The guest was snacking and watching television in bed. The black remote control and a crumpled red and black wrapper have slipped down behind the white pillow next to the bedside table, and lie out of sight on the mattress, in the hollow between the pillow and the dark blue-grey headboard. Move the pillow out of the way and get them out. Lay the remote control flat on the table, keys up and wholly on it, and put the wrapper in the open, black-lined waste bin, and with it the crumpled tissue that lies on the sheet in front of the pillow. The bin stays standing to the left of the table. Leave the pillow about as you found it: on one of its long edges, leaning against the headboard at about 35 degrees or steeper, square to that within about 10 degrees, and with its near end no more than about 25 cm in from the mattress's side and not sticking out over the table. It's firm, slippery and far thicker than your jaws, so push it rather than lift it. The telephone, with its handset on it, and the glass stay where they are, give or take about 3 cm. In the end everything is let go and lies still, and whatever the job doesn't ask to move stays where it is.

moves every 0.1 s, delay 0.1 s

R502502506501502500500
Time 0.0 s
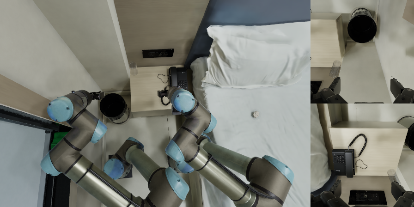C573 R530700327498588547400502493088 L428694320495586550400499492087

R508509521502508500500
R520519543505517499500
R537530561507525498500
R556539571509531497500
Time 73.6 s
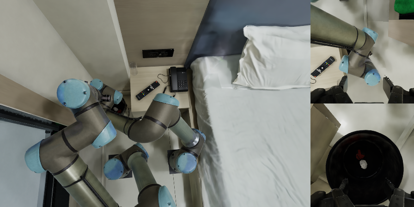C573 R424799343500600500419500442066 L442672306485595529401484502065

hold
hold
hold
hold
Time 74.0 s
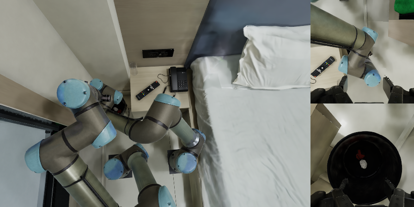C573 R424798342500600500419500442066 L442672306485595529401484502065

hold
hold
hold
hold
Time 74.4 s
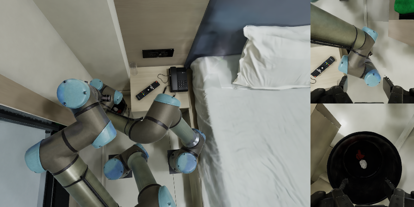C573 R424798342500600500419500442066 L442672306485595529401484502065

hold
hold
hold
hold
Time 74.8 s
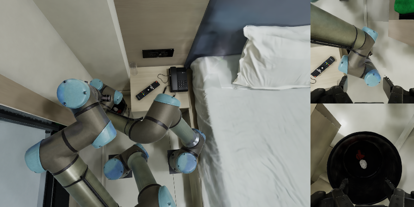C573 R424798342500600500419500442066 L442672306485595529401484502065

done
